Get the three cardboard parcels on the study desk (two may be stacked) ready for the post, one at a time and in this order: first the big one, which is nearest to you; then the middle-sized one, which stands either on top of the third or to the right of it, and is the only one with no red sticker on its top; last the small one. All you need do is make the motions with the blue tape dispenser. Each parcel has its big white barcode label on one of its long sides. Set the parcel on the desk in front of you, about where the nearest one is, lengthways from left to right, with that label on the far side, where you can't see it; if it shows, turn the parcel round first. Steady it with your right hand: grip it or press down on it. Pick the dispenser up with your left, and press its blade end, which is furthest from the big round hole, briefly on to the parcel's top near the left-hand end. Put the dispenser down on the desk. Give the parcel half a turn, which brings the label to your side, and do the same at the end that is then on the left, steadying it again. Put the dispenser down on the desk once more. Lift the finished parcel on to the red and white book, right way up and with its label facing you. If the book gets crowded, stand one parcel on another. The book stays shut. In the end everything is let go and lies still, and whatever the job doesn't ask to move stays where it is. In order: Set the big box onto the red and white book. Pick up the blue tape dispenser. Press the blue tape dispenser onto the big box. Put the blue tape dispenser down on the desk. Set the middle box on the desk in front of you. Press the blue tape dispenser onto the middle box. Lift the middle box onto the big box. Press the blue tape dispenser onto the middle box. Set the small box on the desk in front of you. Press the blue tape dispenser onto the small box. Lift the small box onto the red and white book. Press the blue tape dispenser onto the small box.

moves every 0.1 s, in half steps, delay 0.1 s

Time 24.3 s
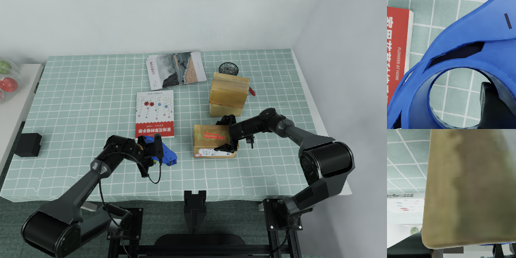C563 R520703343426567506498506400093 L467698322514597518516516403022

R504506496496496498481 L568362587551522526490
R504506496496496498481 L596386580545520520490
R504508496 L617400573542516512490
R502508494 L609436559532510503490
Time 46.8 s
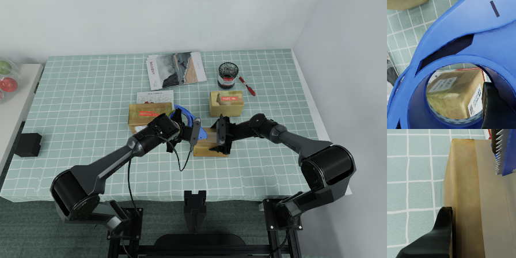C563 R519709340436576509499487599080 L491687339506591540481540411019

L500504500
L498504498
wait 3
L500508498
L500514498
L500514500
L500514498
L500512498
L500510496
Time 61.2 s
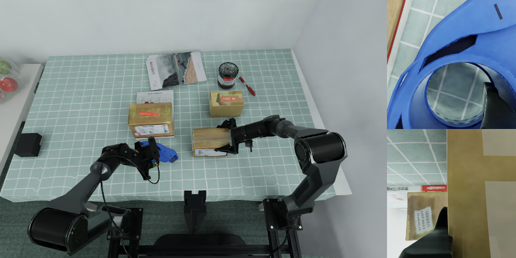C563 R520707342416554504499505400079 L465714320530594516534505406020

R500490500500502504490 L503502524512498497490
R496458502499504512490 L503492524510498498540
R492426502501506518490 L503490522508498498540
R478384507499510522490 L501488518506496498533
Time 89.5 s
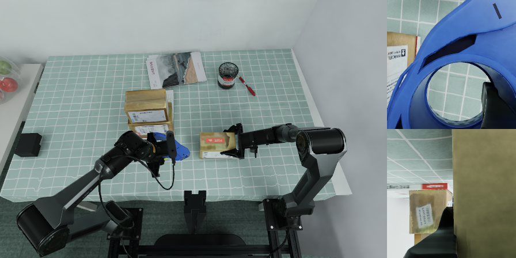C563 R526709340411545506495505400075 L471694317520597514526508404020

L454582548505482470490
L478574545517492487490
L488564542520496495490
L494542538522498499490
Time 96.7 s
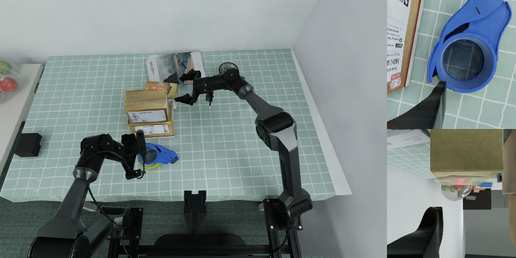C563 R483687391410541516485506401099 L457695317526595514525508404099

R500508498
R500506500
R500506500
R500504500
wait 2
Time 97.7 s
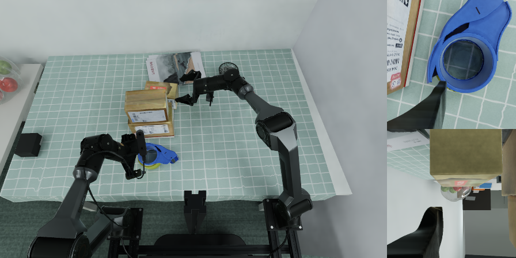C563 R483688391410541516485505401099 L457695317526595514525508404099

hold
hold
hold
hold
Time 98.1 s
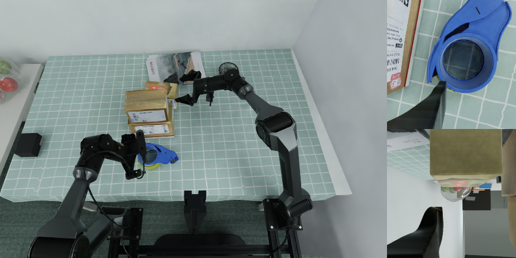C563 R483688391410541516485505401099 L457695317526595514525508404099

hold
hold
hold
hold
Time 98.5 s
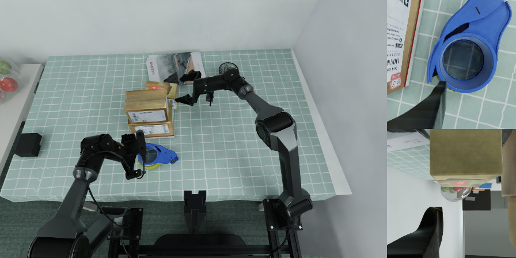C563 R483688391410541516485505401099 L457695317526595514525508404099

done
